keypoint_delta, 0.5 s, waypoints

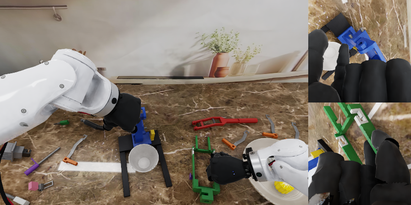R 215 609 262, 3 98 20, 99 0 -15, 3, tips 15 -142 192, 20 -146 179, -25 -133 94, -8 -135 88, 8 -125 80. L -110 429 309, -43 90 1, 81 38 46, 26, tips -8 132 199, 2 162 190, -23 131 94, -13 128 84, 4 124 76. Camera 625, 0 73 69, 100 0 0

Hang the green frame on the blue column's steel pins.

R500502499506500499497500500t500500500i500500500l500500500 L444487473535501548501500567t496495502i497505503
